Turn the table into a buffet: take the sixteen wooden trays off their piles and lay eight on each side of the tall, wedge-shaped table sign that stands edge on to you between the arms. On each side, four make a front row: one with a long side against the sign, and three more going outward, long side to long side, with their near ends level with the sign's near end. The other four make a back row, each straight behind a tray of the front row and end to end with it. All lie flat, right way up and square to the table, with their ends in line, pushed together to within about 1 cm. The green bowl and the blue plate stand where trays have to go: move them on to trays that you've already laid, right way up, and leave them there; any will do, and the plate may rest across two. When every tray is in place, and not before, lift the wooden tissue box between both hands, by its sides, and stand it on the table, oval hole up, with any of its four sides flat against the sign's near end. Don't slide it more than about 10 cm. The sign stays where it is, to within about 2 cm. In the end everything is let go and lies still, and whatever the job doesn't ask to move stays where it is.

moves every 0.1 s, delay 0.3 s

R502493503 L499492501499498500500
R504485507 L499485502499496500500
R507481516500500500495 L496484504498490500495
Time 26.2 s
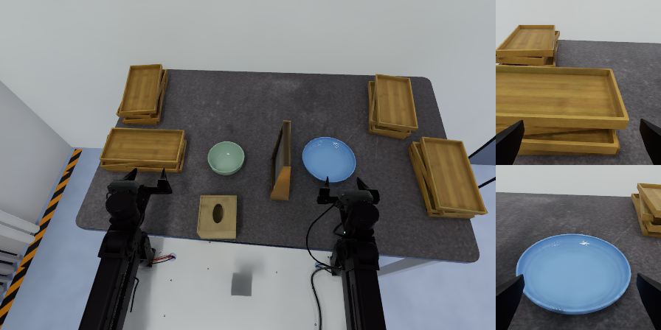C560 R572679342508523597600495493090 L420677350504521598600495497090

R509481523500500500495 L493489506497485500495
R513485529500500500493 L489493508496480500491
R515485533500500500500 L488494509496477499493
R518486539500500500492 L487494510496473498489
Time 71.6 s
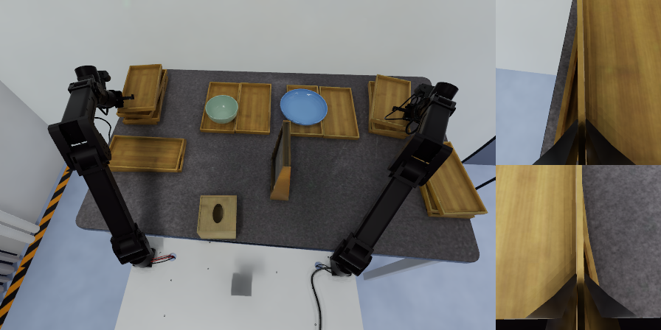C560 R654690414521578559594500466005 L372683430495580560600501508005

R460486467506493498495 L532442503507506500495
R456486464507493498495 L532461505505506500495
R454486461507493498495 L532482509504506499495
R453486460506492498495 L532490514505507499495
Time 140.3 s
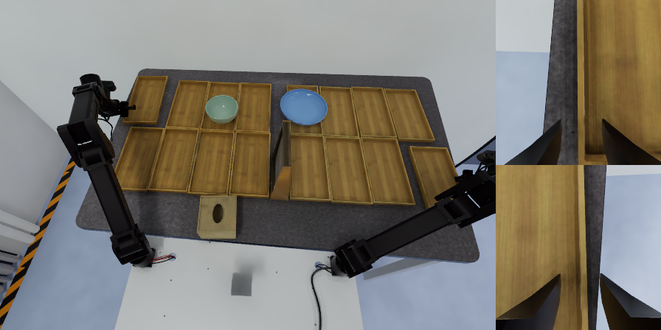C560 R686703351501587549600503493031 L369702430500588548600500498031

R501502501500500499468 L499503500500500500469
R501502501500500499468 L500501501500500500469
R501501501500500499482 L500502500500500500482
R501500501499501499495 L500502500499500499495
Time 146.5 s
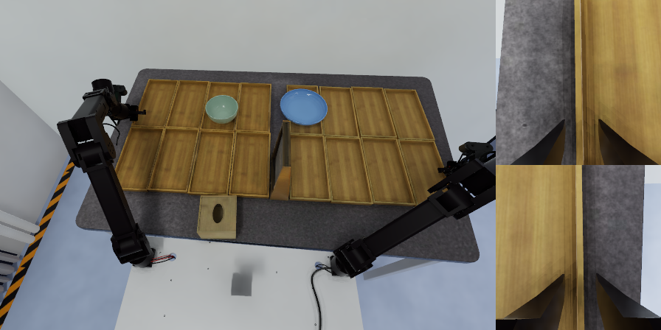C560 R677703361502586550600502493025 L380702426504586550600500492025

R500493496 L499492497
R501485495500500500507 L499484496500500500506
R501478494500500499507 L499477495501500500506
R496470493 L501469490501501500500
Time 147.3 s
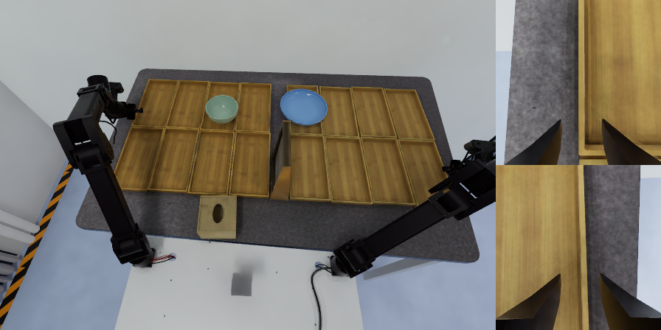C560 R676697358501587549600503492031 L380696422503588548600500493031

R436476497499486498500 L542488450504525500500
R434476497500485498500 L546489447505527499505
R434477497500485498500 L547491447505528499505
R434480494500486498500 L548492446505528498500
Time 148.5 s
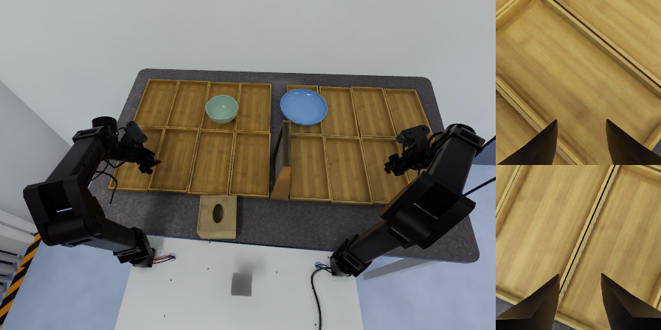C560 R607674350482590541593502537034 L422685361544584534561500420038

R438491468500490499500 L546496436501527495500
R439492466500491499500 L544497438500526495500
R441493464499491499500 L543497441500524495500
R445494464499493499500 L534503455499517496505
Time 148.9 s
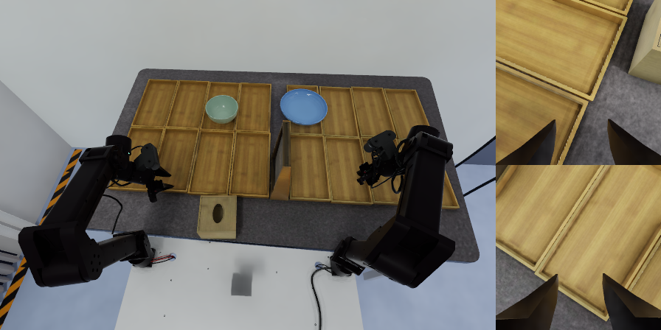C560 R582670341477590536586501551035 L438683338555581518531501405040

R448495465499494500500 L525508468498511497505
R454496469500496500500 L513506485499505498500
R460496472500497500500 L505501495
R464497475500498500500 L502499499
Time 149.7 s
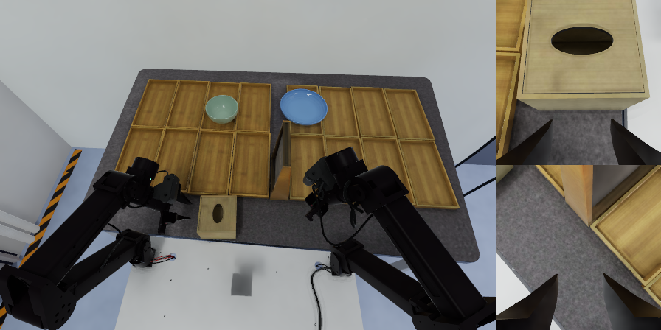C560 R541667318472592527570501571035 L454685316561579500499501400044

R445495475503492503505 L500500498
R440498478503488505500
R438500482503485506500
R449503493503483506500
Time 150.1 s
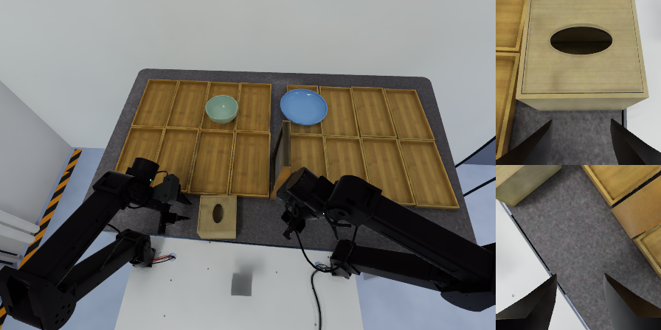C560 R523668308471593523561499579038 L453685316562579500499501400044

R460504501504483507500
R472507513504480508500
R479511522503478508500
R483515528503475508500
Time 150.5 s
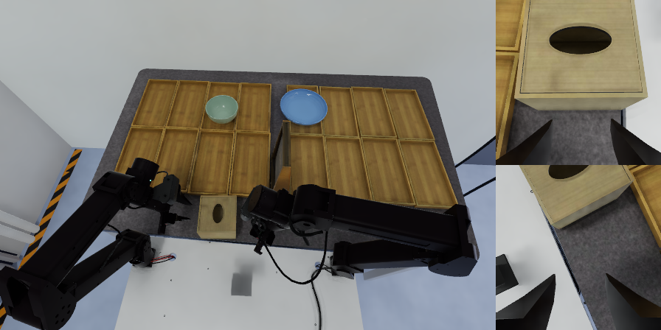C560 R504671303465592518545500589040 L453685316562579500500500400044

R483518530503472509500
R484518524503477509505
R485517516504482508505
R489507507503489506500
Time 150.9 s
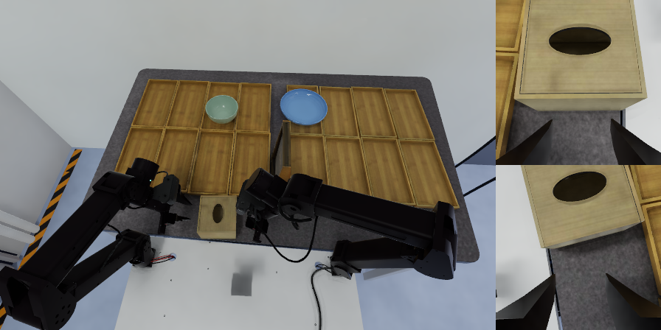C560 R498678311456589508521502598040 L453685316562579500500500400044

R493499504503495504500
R496495502502498503500
R497495502502499503500
R497495501502499503500
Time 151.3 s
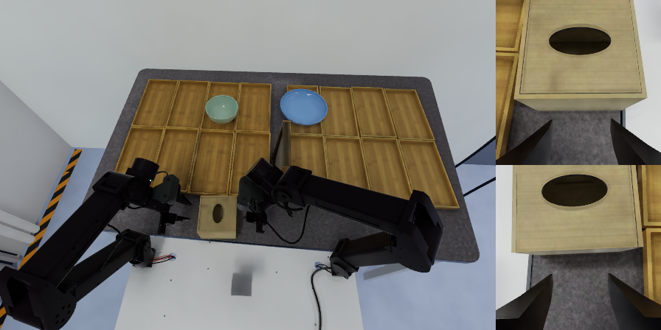C560 R495685316451587500504502600044 L453685316562579500500500400044

R497495501501499502500
R498497501
R499498500
hold
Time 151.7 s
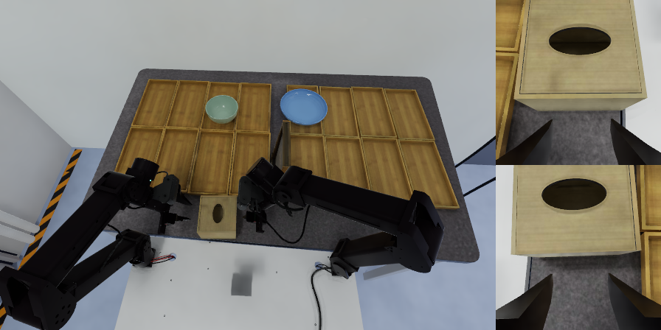C560 R494685317450586501503501600044 L453685316562579500500500400044

hold
R500510500 L500511500
R500521499 L501522500
R496529499500499501500 L504528501
R491529499 L508528503
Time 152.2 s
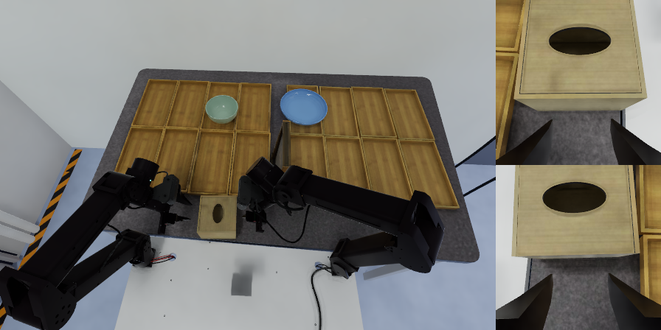C560 R494684317449586501502500600044 L453686316562579500500500400044

R486517499 L512517505
R484506499 L513507506
R489500501 L508501506
R496500502 L502501504
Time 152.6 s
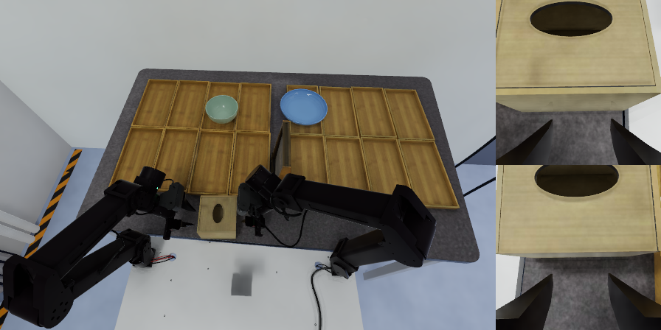C560 R493694316449586500501501600044 L455696314562578498498499400044

L500501503
L500501502
L500500502
L500500502
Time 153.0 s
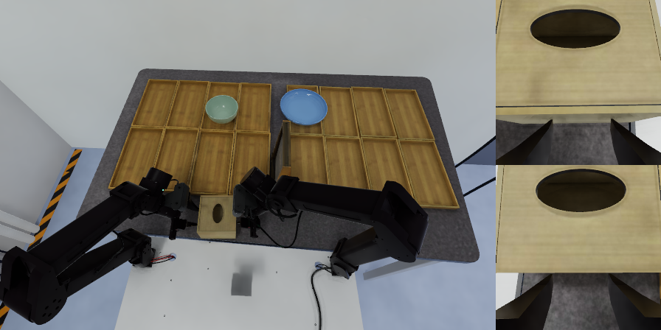C560 R490695316448585500500501600044 L458697315562578499499499400044

L500500502
L500500502
hold
hold
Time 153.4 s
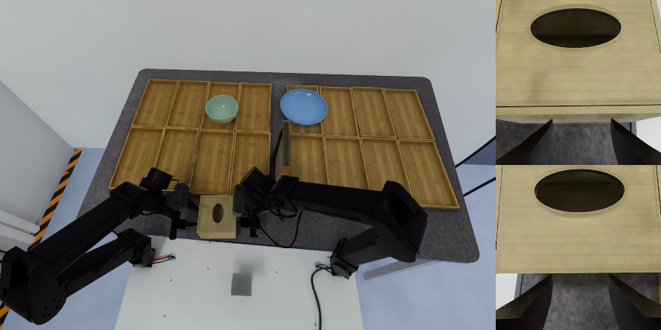C560 R490695316448585500501500600044 L458697315562578499499500400044

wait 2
R498500500 L502499501
R498500500 L502500501
R498499500 L501499500
R498498500 L502498500
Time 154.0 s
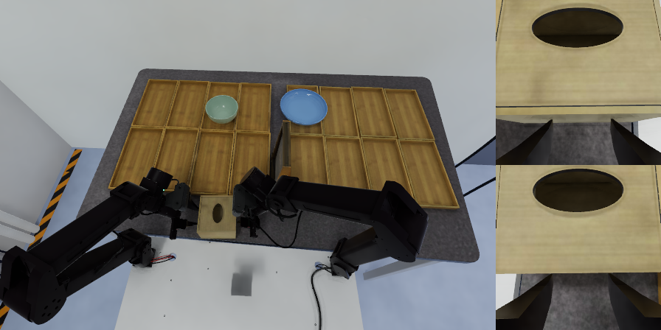C560 R490695316448586500501500600044 L458697316562579500499500400044

R494499499 L507498500
R493499499 L508498500
R492498499 L508497501
R491495499500499503500 L508495501500500496500
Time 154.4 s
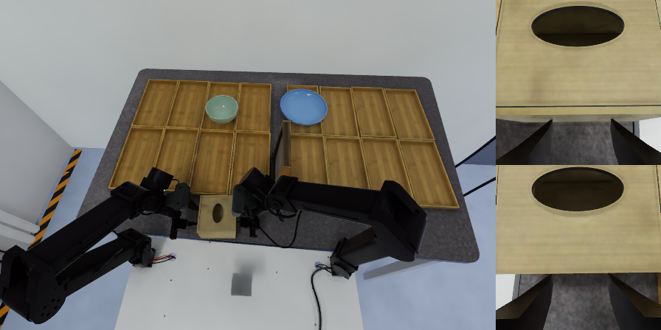C560 R490696316449586501501500600044 L458697316560580500500501400044

R490494499500499504500 L508494501500501495500
R490494499500499504500 L508494501501501495500
R490494499500499504500 L509494501501501495500
R490494499500499504500 L509494501501501495500
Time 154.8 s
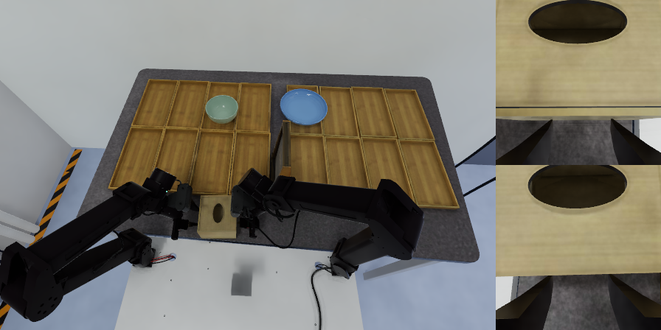C560 R490697316452588501502500600044 L458698316558581500501500400044

R489487499500499505500 L509487501500501494500
R489480498500499505500 L509479500500502494500
R491469496500499506500 L512468499500502494500
R492461495500500506500 L514462498500503494500
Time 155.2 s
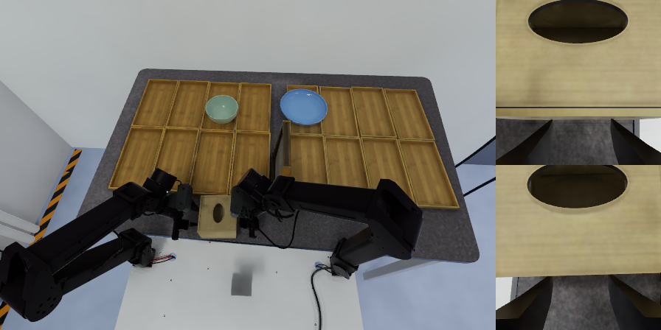C560 R490697316453588501502500600044 L458698316558582501501500400044

R501464491499503506500 L524466496500506494500
R509470487499505507500 L533471495499508493500
R517479486499506507500 L542479496499509492500
R521485488499507507500 L546483499500509492500
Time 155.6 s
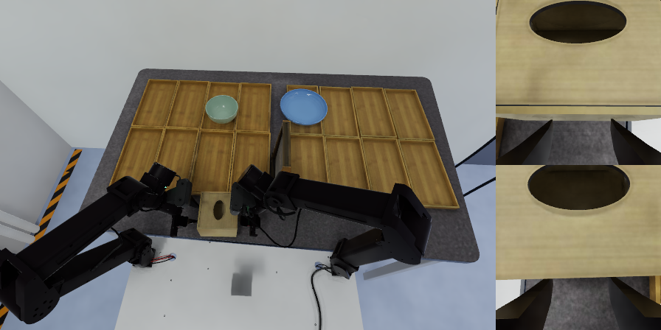C560 R492689315454589503504499600044 L460690315557582500499501400044

R512489493500505507500 L537486501501506492500
R513490498500504507500 L539486504501504491500
R519490501500503507500 L545485506501504491500
R513490500500501507500 L540485505501504491500
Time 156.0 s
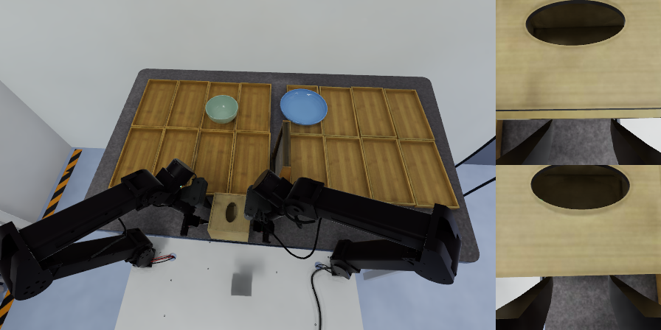C560 R502684310454589507512499599044 L470686313556582493489499401044

R512490501500499507500 L541484505501502491500
R517490503500498508500 L547484506500502491500
R511489502500497508500 L542484505501502490500
R511490503500495508500 L542484505501501490500
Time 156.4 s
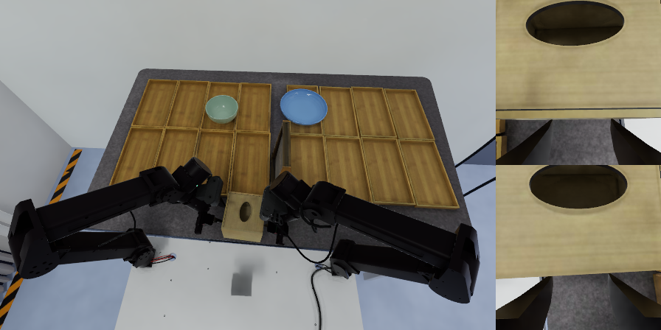C560 R512684310455589510518499598044 L480686314556582491486499401044

R516491504500494508500 L548485506501500490500
R511491503500494508500 L543485505501500490500
R510494504500491509500 L542487504501499490500
R512495506499490510500 L544488505501498490500
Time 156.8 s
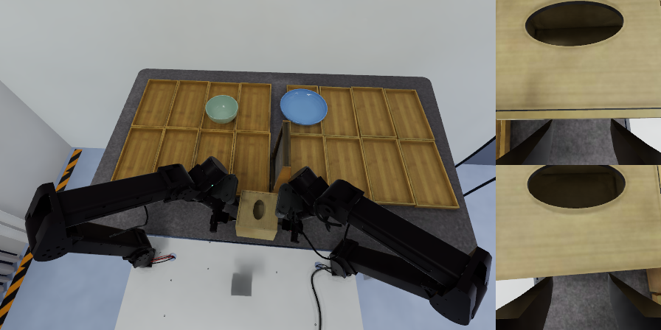C560 R523684312456589510520499598044 L491685315556582491487499401044

R508495504499491510500 L541488505501499490500
R500500502500491510500 L534493504501500490500
R495503502500492511500 L531497504501500491500
R493504501499493511500 L529498504501500491500
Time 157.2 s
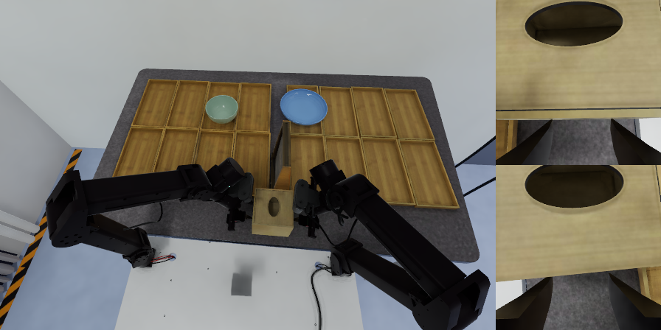C560 R533685315456590508517499599044 L501686317557582494491499400044

R489499501500494512500 L526495505502500491500
R485498500500495512500 L523493504502501490500
R483498498499496512500 L520493504502502490500
R482498498499497513500 L520493504502502490500
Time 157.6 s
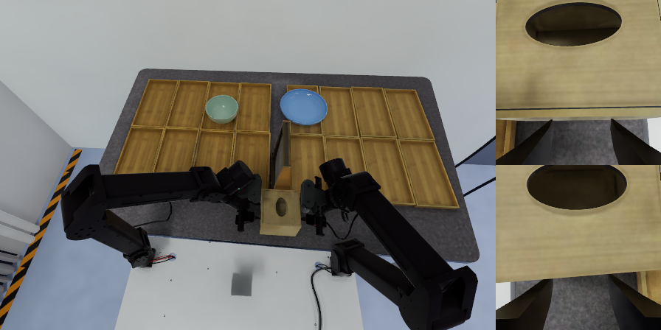C560 R538689316457590506512499599044 L506690317557582495494499400044

R482498498499497513500 L520493504502502490500
R481497498499497513500 L519493504502502490500
R481497498499497513500 L519492504502502490500
R481495498499497513500 L519490504502502490500
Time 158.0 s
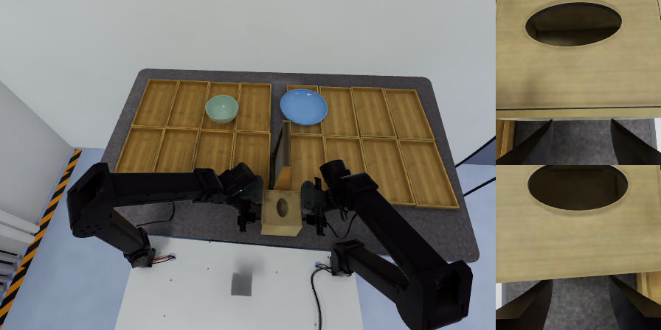C560 R539692317458590506511499599044 L507693318557582496494499400044

R481492497499497513500 L519488503502502490500
R481490497499497513500 L519486503502502489500
R481489496498497513500 L519485503502502489500
R481489496498497513500 L519485502502503490500
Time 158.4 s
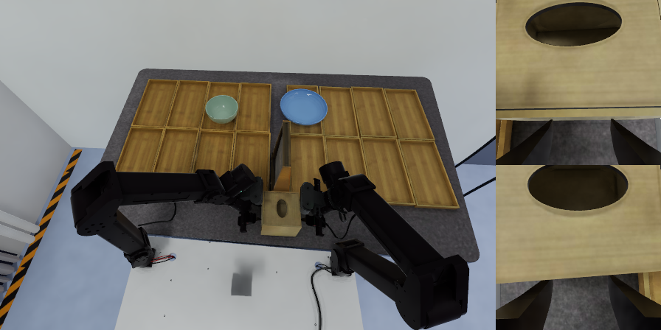C560 R539695318458590506511498599044 L507696318556582496495498400044

R482489496498497513500 L519484502502503490500
R482489496498497513500 L519484502502503490500
R481489496499497513500 L519484502502502490500
R481489495499497513500 L519484502501502490500
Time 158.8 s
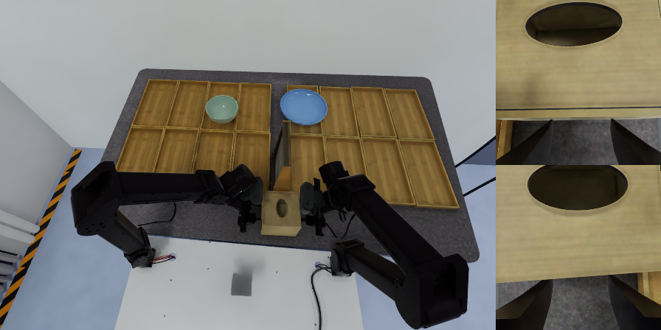C560 R539695318458590506510498599044 L507696319557582496495499400044

R482489496498498512500 L519484502502502490500
R481489496498497512500 L519484502502503490500
R481489495498497512500 L519484502502502490500
R482489495498498512500 L519484502501502490500
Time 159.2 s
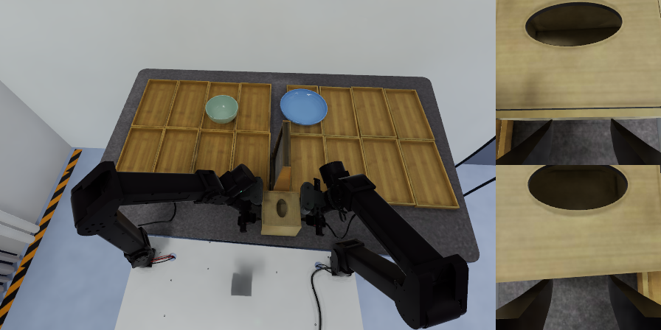C560 R539695318457590506510498599044 L507696319557582496495499400044

R482489495498498513500 L519484502501502490500
R482489496498498513500 L519484502501502490500
R481489496498498513500 L519484502501503490500
R480490496498498513500 L518485503501503490500
R480490497498498513500 L518484503502503490500
R480490496498498512500 L518484503501503490500
R481491496498498512500 L519486503501503490500
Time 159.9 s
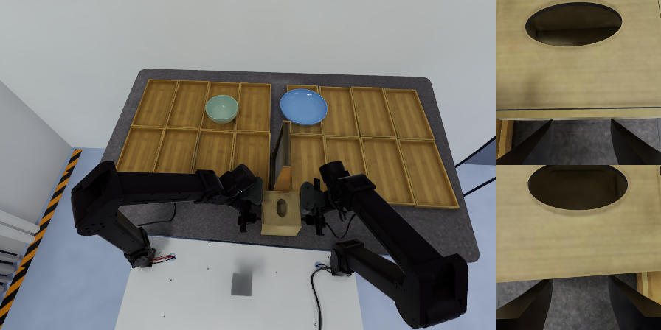C560 R539695318458590506510498599044 L507696319557582496495499400044

R481491496498498512500 L519486503501503490500
R482493496498497513500 L519487502501502490500
R482493496498497513500 L519487502502502490500
R482492495498497513500 L519487502502502490500
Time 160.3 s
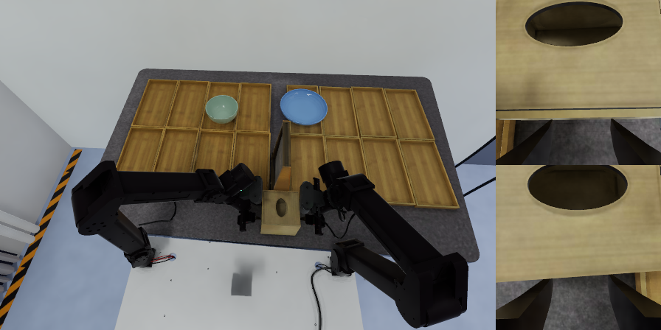C560 R539695318458590507511498599044 L507697319557582496494499400044

R481491495498497513500 L519486501501502490500
R481490495498497513500 L519486501501503490500
R481490495498497513500 L519486501501503490500
R481490495498497513500 L519485501501503490500
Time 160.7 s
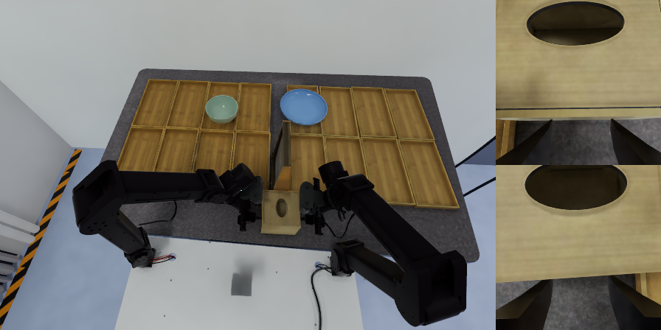C560 R539696319458590507511498599044 L507697320557582496494499400044

R481490495498497513500 L519485501501502490500
R481490495498497513500 L519485501501503490500
R481490495498497513500 L519485501501503490500
R481490495498497513500 L519485501501502490500
R481490495498497513500 L519485501501503490500
R481490495498497513500 L519485501501503490500
R481490495498497513500 L519485501501502490500
R484490495498497513500 L516485501501502490500
R487490494498497513500 L513485501501502490500
R490490494498497512500 L509485501501503490500
R493491493498497511500 L505487501501503491500
R496492493498498509500 L502490501501502493500
R499494494498498507500 L498493501501501495500
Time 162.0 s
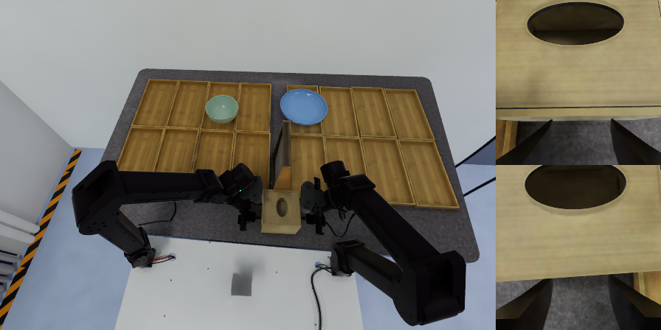C560 R539696319456589507511498599044 L507696320559581496494499400044

R504482493498499505500 L493482501
R509469493498500503500 L487472502501499499500
R521457492498509502500 L475459502500490501500
R531453491496517502500 L465454501500481502500
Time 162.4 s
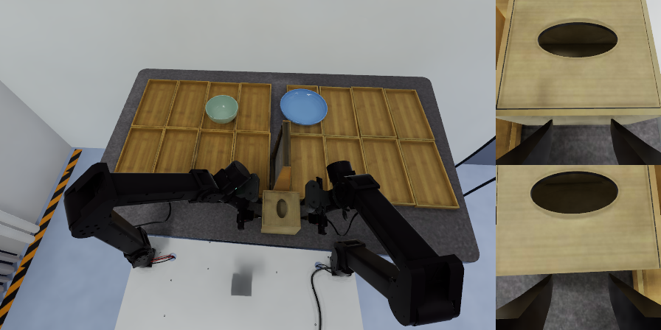C560 R540693319449586507511498599044 L507692320564577495493500400044

R531457489496519502500 L464459503499478502500
R526464488496517503500 L467468503499479502500
R517482489496512503500 L475488503499483503500
R510496491497508503500 L481500503499487503500
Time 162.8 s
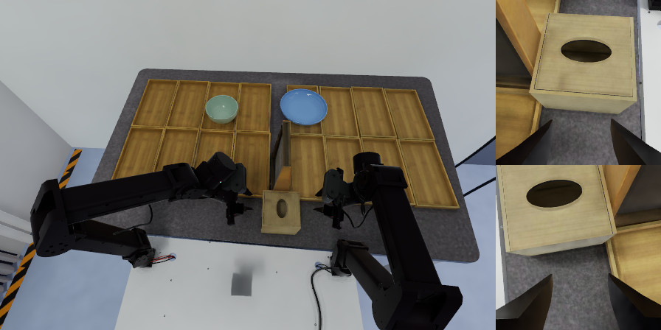C560 R550677320451586517527496596044 L499675321566575505506501400044

R503501493498504503500 L489506502499492502500
R498500494498501503500 L494504502500496502500
R495499494498499503500 L498502502
R495499494498499503500 L499502503
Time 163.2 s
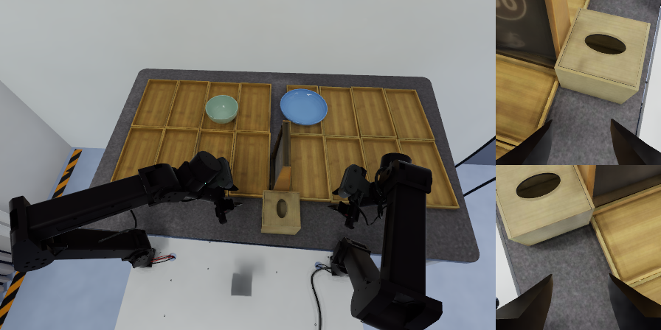C560 R558671319454586524542498591044 L491670321563576516524500403044

R495499494 L499501503
R495499494 L499500503
R497499496 L499500502
R498500498
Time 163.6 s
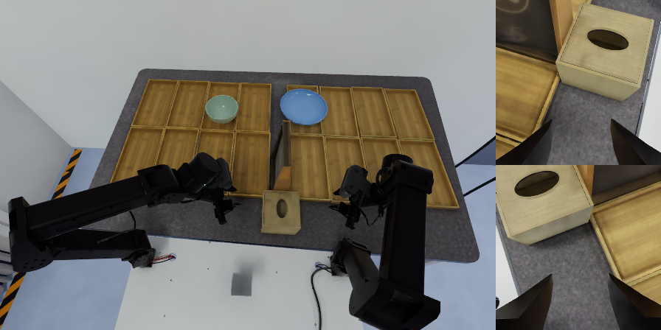C560 R558671318454585523543499590044 L490671321562577517526500403044

hold
hold
hold
hold
